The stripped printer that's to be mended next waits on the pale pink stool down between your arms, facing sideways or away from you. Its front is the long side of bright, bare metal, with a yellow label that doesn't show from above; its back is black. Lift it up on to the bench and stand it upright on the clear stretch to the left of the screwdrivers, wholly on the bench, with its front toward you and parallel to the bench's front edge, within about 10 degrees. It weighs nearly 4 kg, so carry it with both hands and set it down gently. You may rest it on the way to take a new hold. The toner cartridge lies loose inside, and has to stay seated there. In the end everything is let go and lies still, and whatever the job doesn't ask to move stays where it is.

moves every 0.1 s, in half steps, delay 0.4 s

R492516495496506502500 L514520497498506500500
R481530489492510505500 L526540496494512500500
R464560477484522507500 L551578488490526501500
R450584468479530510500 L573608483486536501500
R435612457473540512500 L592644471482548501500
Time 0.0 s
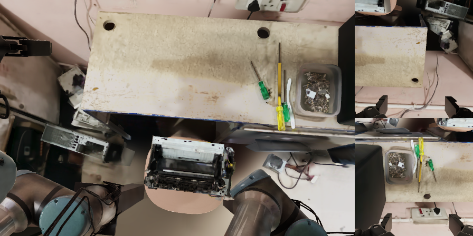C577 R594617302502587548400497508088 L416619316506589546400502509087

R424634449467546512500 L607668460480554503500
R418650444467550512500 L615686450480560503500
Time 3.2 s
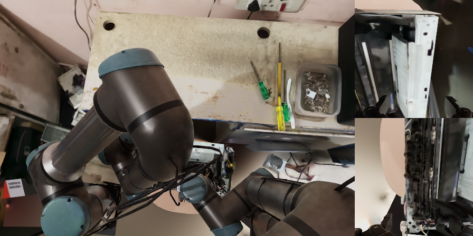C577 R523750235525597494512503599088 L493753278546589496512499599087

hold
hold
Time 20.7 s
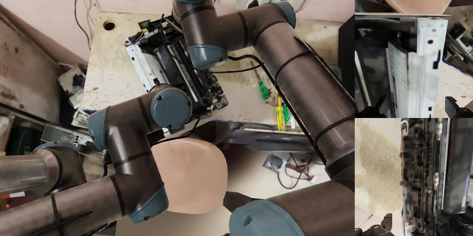C577 R498676356494597522409504458088 L476679310481591538409499458088

R550494382471500492500 L464498589450502472500
R538498393475500494500 L474502582458502473500
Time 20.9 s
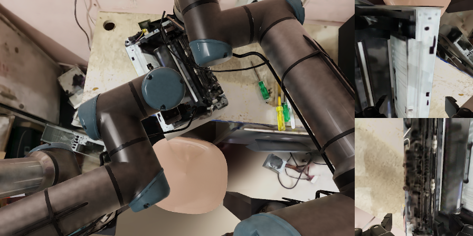C577 R500671352495598518409503459088 L474674313483594531409498458088

R525500424484498495500 L482502559470500480500
R516500449490500497500 L489502539481500485500
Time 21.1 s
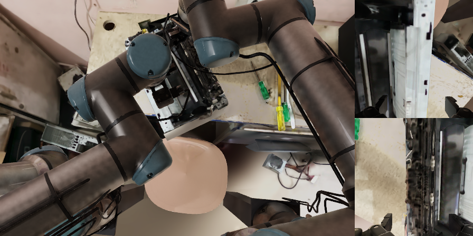C577 R504669345497599512409502459088 L471672318488597519409497458088

R508500471 L494502523489500493500
R505498484 L497500510496500496500
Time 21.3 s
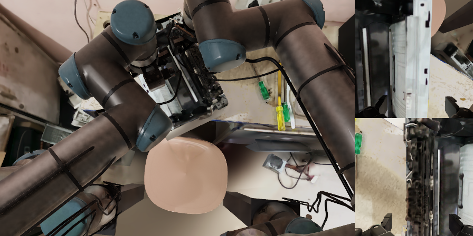C577 R507669338499600506409501459088 L469672323494599508409498458088

R503498492 L498500504
R502498494
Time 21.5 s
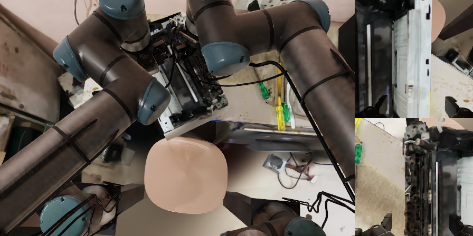C577 R508669332500600502409500459088 L468672327499600501409499459088

R502498496
hold
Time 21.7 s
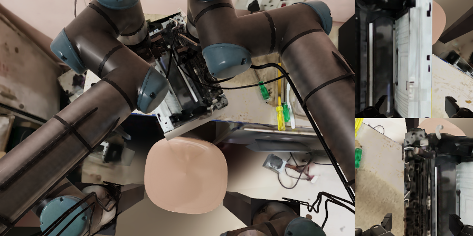C577 R509669331500600500409500459088 L467672329501600499409500459088

hold
hold
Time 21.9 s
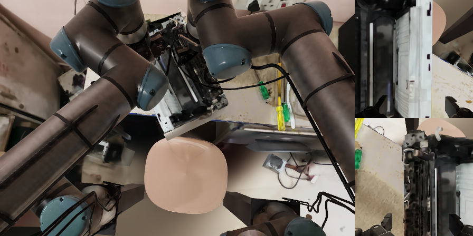C577 R509669330500600500409500459088 L467672329501600498409500459088

hold
hold
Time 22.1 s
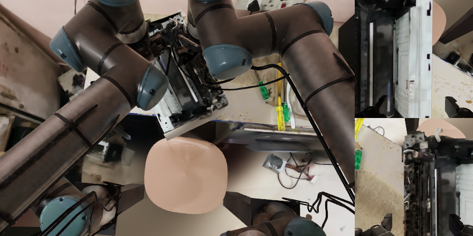C577 R509669330500600500409500459088 L467672329501600498409500459088

R498514500 L500514498
R498528498 L500528494
R498548498 L500548494
R498566498 L499562492
R500574498 L500572494
R500578498 L500576496
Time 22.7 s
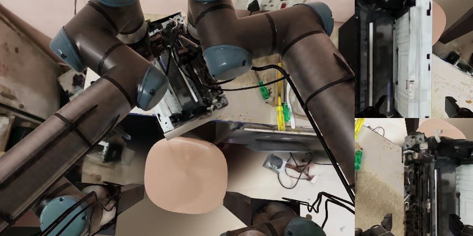C577 R509669329500600500409500459088 L467673329501600498409500459088

R500570500 L500568498
R500560500 L500560500
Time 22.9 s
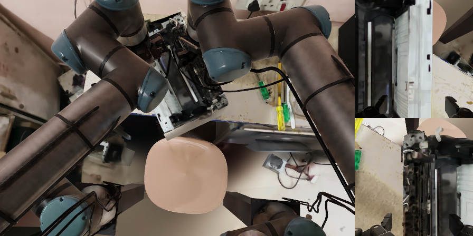C577 R509672329500600500409500459088 L467676329501600498409500459088

R500544500 L500542500
R500528500 L500526500
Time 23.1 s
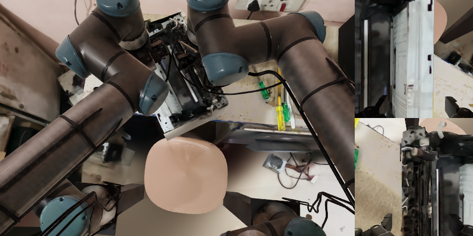C577 R509675329500600500409500459088 L467679328501600498409500459088

R500518500 L500516500
R500510500 L500508500
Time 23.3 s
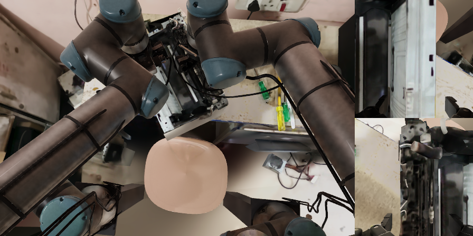C577 R509680329500600500409500459088 L467684328501600498409500459088

R500506500 L500504500
R500504500
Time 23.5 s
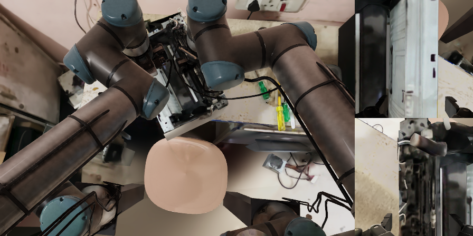C577 R509682329500600500409500459088 L467686328501600498409500459088

hold
hold
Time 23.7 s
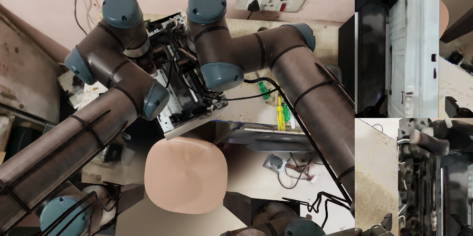C577 R509683329500600500409500459088 L467687328501600498409500459088

hold
R500500502500498500460 L500500500500500500460
